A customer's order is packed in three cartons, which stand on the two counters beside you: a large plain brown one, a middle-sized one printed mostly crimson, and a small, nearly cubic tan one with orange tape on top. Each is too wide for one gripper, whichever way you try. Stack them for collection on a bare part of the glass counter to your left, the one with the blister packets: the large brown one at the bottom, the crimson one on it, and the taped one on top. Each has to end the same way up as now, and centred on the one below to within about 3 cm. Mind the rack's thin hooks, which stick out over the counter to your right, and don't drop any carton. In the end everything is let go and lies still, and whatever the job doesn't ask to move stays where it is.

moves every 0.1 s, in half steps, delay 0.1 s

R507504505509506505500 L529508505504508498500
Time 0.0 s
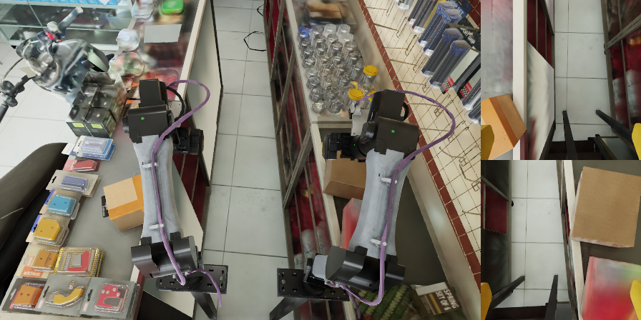C556 R575653357504587549600499493093 L462655364504588547600499494093

R513510511519512510500 L558514511506516495500
R518508514528514513500 L574518514507520493500
R516496520536516514500 L580512513511516491500
R516488530542514515500 L578508515513514488500
R516494536542514515500 L584510516513514486500
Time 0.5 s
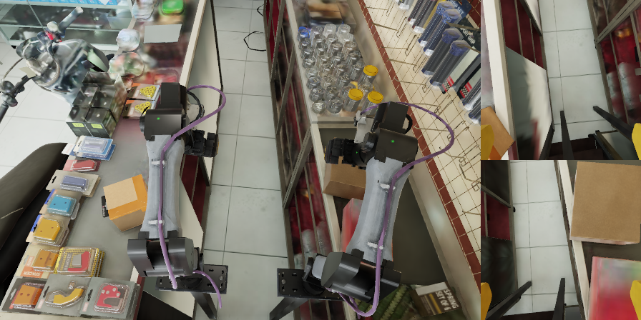C556 R579660357504585552599505485093 L474661367512588545598497481093

R512490535536510512500 L560504513511508489500
R512488537536508512500 L560508515509508487500
R514488537540508512500 L567512519506508485500
R520496534540508512500 L581520521504512483500
R514490531535506508500 L568518516502508486500
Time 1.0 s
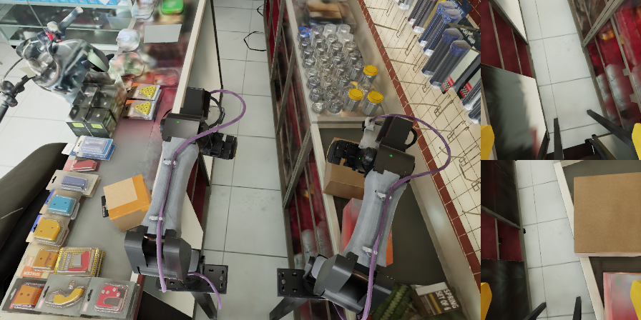C556 R583666360502578563596516477093 L487665369520586547596493471093

R516486534537504508493 L569522520500506486500
R518490536541504509493 L575526522500506484500
R522498536542506511500 L589530522500510482500
R516488532537502508500 L571524520500506484500
R518486536539500506500 L573522522500504482500
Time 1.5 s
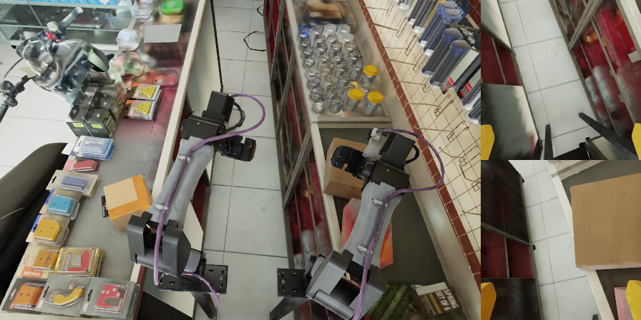C556 R587674363501570571593526473087 L501671372528585545593489464093

R522492538541500505500 L579522521500504482500
R528508537539502508500 L591530522498506480500
R520496532535500506500 L574526518498504482500
R524492535535498504500 L575524520498502482500
R529500539537496506500 L579522519498500480500
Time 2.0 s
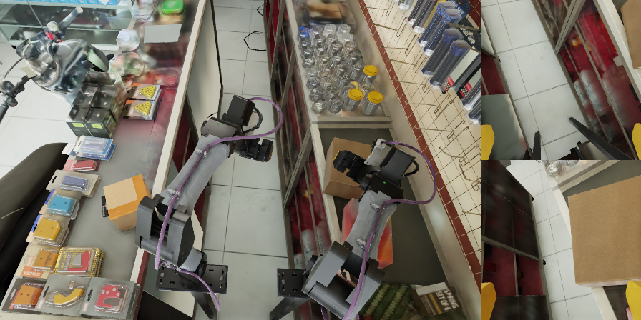C556 R591681366500560580590535473087 L514676376535583543590483461093

R533522539533496508500 L593526522497502478500
R524514531529496507500 L574524518496500482500
R526504533531494505494 L575522520496500480500
R530496533534494502494 L581518521495498478500
R536508532534494502500 L595520521495500476500
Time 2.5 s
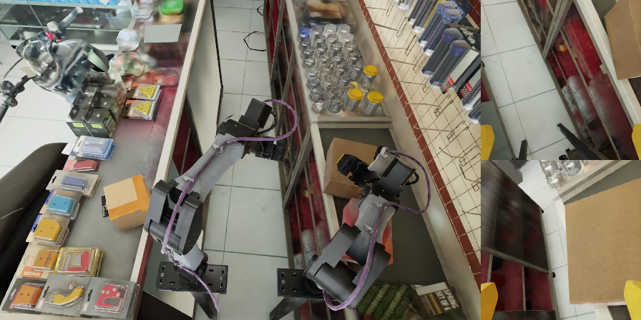C556 R596689370497551586586544476083 L527682379541581542589476460093

R525504525528492501500 L580514517498500480500
R527496527528490499500 L581506521497498478500
R534490530530490499500 L586498526499498476500
R540502530530490499500 L600502531499498474500
R529500523524492499500 L585496524499498478500
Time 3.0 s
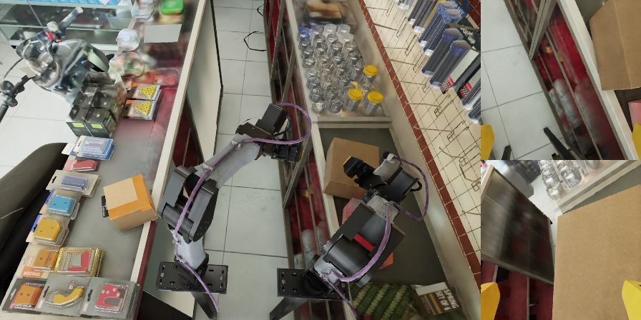C556 R604697374495541591584551482081 L542690382547579539587468462093

R529494521524490497500 L587496524499498476500
R533488524524490497500 L590494526499496476500
R543494525522490499500 L602498531499498474500
R537486524520490498500 L585498522497498478500
R541474527521490494500 L585500520495498478500
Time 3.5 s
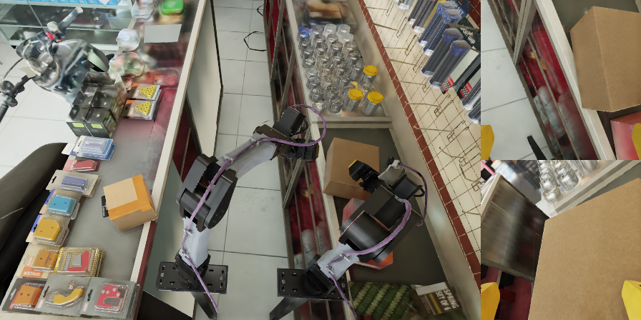C556 R610704376492536593581556485081 L557695386552576539584461464093

R543474527519488494500 L587498524495496478500
R549486527518488498500 L602500527497496476500
R539488520514490498500 L587502518496498480500
R534490518512490499500 L584506516496498480500
R537490520510488499500 L585506522495496478500
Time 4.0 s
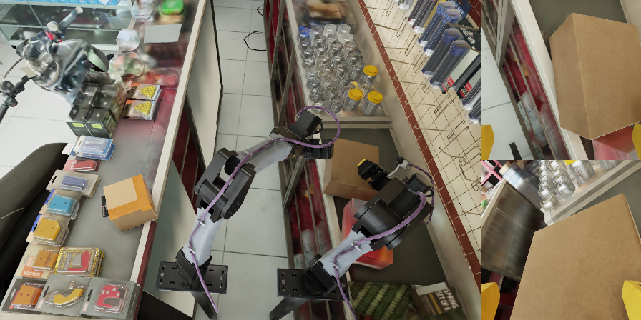C556 R618706379489532594581558490081 L570699389556574537582454467093

R547494523508488501500 L598508527495494476500
R538498516506490501500 L583508519494496481500
R529512511499488508500 L578516517492492479500
R527522511493486513500 L577522519491488475500
R536530512490484515500 L587530524491484471500
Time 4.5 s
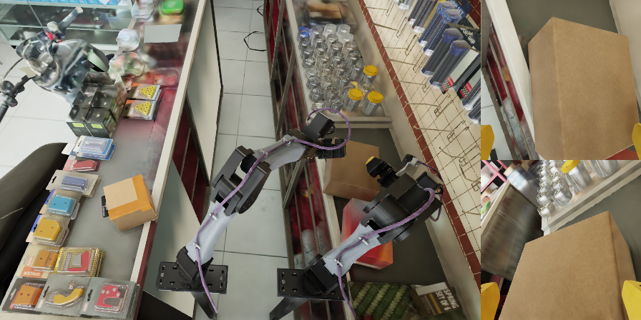C556 R626706382486530594580559493081 L582703392560570537580447472093

R525526505489486513500 L573524518493488477500
R502538502485482512500 L556534512496490482500
R484546502481480510500 L537534510498492486500
R478550505481478510500 L532536512501492488500
R476546503481480508500 L525542509501494492500
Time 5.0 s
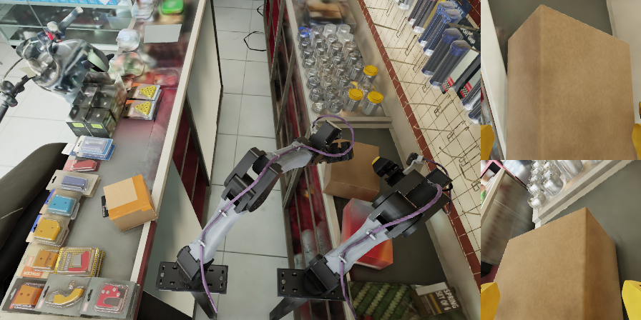C556 R631713384479539590578562492081 L592712394564566538576438480093

R478534503487484508500 L521538504499496494500
R476530505487484506500 L516538500
R480530504487486506500 L514538500
R483530506486486504500 L512540501
R482530504486488504500 L510546499500496500500
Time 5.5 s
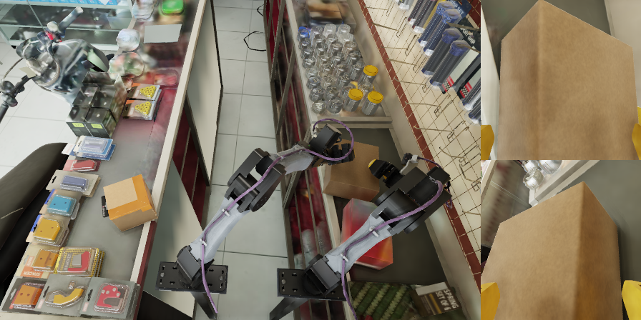C556 R629717384472545585578563493081 L594716395566565539574436480093

R482528502488488503500 L508546497
R484526502488488503500 L508544497
R486520502491492505500 L508534499
R488516503494494505500 L506528499
R488512501496494504500 L504524500
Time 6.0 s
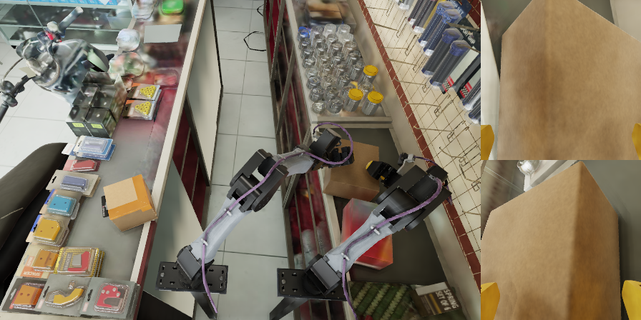C556 R628721384468549581578562493081 L595720394565565539575436480093

R492508501499496506500 L500522502
R494508499499498508500 L498522504498500502500
R494506501501498508500 L498522504
R494506501501498506500 L498522504
R494506501501498506500 L500522500
R494508501501498508500 L500522500
R494508501501498508500 L502522500
R494506501501498508500 L502522500
R494506501501498508500 L500522500
R494506501501498508500 L500522500
R494506501501498508500 L500522500
R494508501501498508500 L502522500
R494506501501498506500 L502522500
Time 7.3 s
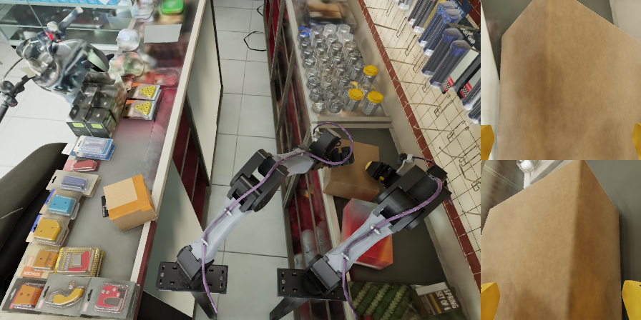C556 R628721384468550581578562493081 L595720395566564539575436480093

R494500501501498506500 L502518500
R496494502 L502510500
R496494500 L502508502
R496494500 L502508502
R496494502 L502506502
R496494502 L502506502
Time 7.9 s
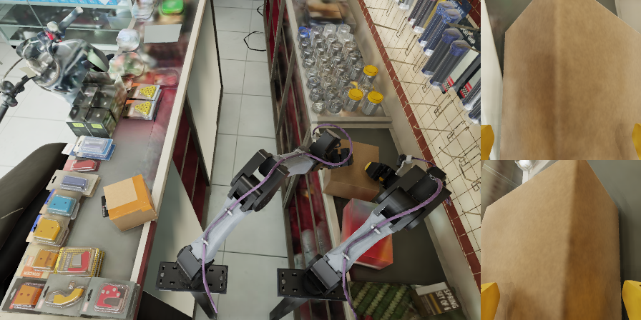C556 R628722384468550580577563492081 L595722394565565539575437481093

R496494502 L502504502
R496494500 L502504502
R496494500 L502504502
R496494502 L502504502
R496496502 L502504502
R496494502
R496494500 L502496502
R496494502 L504492502
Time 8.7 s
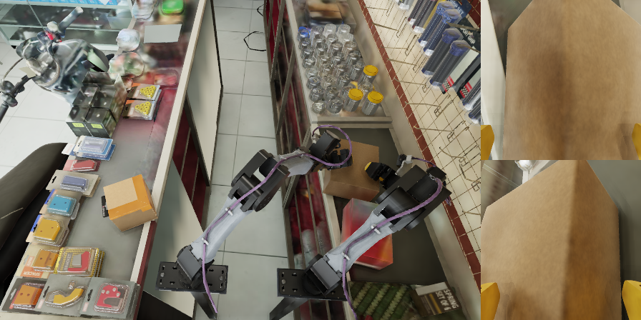C556 R628722384468550580577563492081 L595723394564566538576437481093

R496494502 L504492502
R480484504503496506500 L518468496504502496500
R465476508503496506500 L533442490505502491500
R451466512503494506500 L545416487507504487500
R453464509505494506500 L541424485505504489500
R457438515510492503493 L536416478504508485491
R453422515515490506493 L533402474504514479491
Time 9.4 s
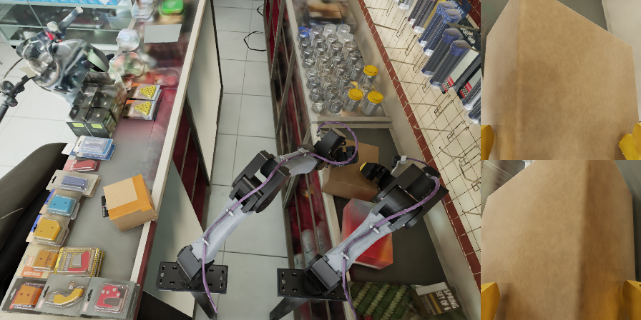C556 R623724384465551579575565491079 L598718394566564540575437479090

R440410519517486512500 L546372466507520471495
R436408521517484512500 L550362466508522467500
R440418521517482512483 L550362466508522467476
R442430519517482512483 L552362466508522467476
R444436517516482514491 L560358463512522464487
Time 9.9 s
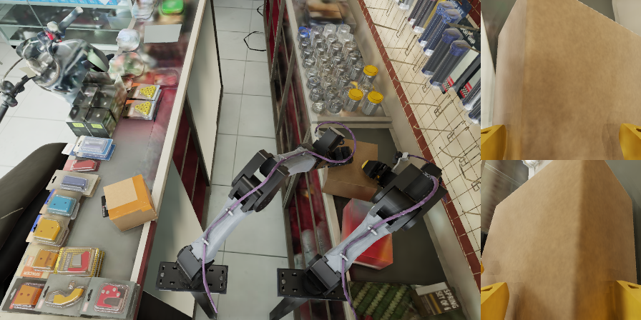C556 R623720385467551579576564490060 L595720396563567540577438482062

R442434517518482514500 L573352453514526462500
R442434517518482514500 L573352453514526462500
R444434517518482514500 L573352453514526462500
R444434517518482514500 L573352453514526462500
R444436517518482514500 L573352453514526462500
R442436517518482514500 L571354456514524462500
R442434517518482514500 L569360456512524464500
